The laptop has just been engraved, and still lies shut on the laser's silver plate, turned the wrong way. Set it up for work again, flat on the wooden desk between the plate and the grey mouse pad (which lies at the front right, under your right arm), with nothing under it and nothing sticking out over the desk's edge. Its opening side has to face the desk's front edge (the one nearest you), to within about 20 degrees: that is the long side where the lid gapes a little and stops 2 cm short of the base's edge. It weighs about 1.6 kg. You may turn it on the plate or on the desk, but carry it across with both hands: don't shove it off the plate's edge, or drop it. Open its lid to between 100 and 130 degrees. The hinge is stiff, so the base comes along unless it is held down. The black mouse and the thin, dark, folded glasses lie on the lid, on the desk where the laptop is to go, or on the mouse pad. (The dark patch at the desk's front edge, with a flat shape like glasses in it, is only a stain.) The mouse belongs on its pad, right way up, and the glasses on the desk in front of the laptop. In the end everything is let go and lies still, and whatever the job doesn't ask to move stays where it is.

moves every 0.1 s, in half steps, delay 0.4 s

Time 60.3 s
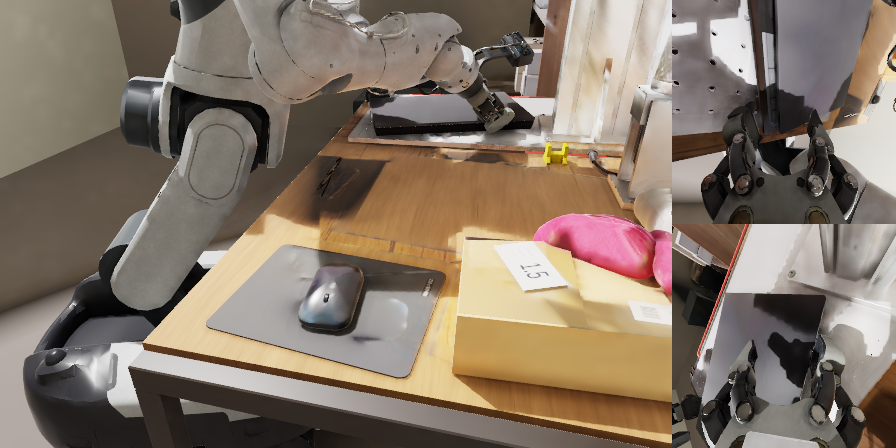C528 R586570501563560550524545414076e493523412 L530570542535577446502442419066e436508607

R504488500 L500500500
R507490505502498500500 L500500496
R505494510 L495500494498498502500
R503492514502494500500 L493498495
R502492518502492500500 L491498493498496500500
R502490522502492500500 L489498491498494500500
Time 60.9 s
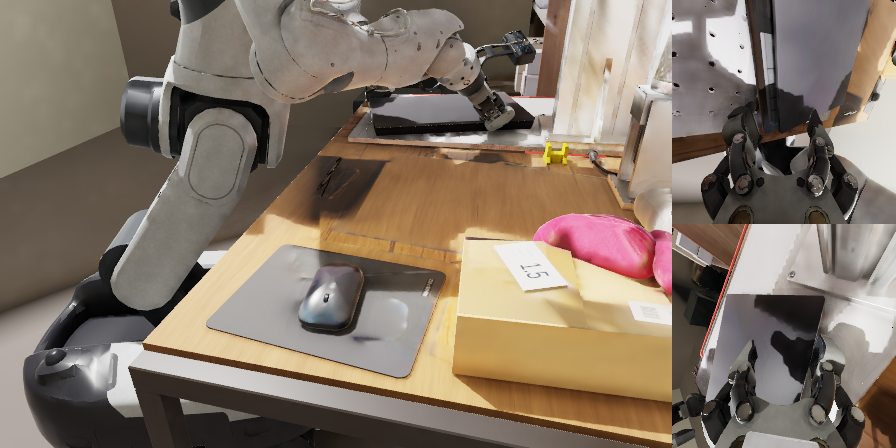C528 R586569501562561550523546415076e494523412 L530569542534576445500441419066e437508607

R500490522502492500500 L487500489498494502500
R501490526502490500500 L485500487498496504500
R499492526502490502500 L485500487
R499492526504490502500 L485500487496500504500
R499490528504490500500 L487500487496498504500
